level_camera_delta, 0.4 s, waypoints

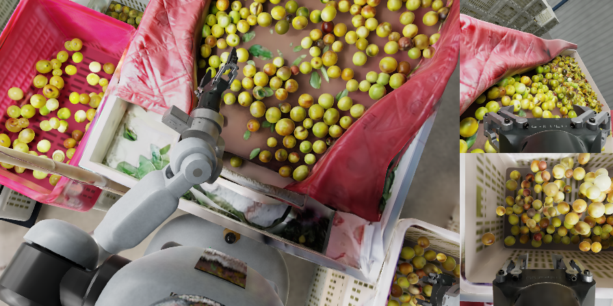R 453 1071 -137, 0 100 0, -28 0 -96, 41. L -20 991 409, 18 37 91, 58 -79 21, 102. Camera 1160, 0 98 18, 100 0 0

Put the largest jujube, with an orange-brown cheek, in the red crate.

R500500500500500500499 L603583425443496477500
